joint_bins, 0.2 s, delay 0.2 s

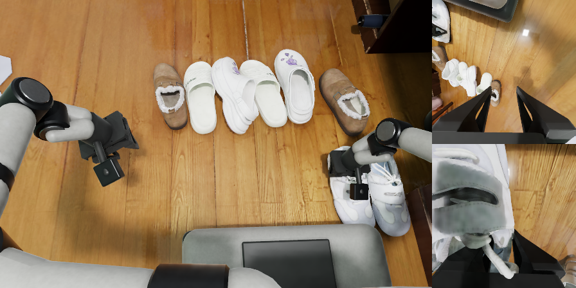R joints -41 37 -73 -66 -80 -45 -19, 353 -210 45, -7 14 -99, 0 99 14, 30. L joints -58 74 -64 -81 -51 -67 -18, 357 348 294, 0 -33 -94, -32 89 -31, 48. Camera 75 167 977, 39 -3 -92, -5 -100 1

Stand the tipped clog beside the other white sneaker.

119 138 125 114 148 128 116 91 128 128 128 128 128 128 128 137
